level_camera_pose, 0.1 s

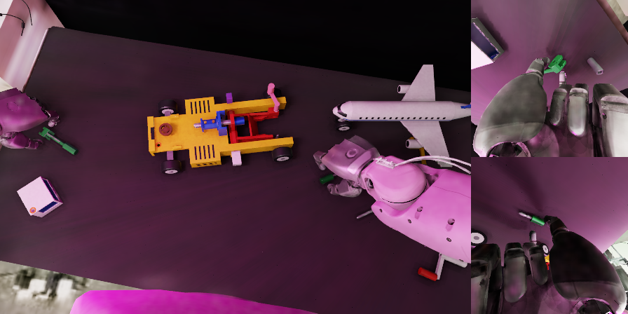R 209 773 198, 0 100 0, 28 0 -96, 34, tips -49 -75 199, -47 -118 199, -26 -78 97, -6 -81 91, 13 -87 80. L -447 771 303, -18 98 8, 40 0 92, 37, tips -52 75 194, -52 122 194, -28 80 95, -8 83 91, 11 89 80. Camera 802, 0 95 30, 100 0 0
R552693299500600500528500404034t500500500i500500500m500500500r500500500l500500500 L388693326482598508540500592037t500500500i500500500m500500500r500500500l500500500

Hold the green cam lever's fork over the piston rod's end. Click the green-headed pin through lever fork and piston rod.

R552697299500600500528500404026t501498499i501503499 L388696326482598508540500592034t500501500
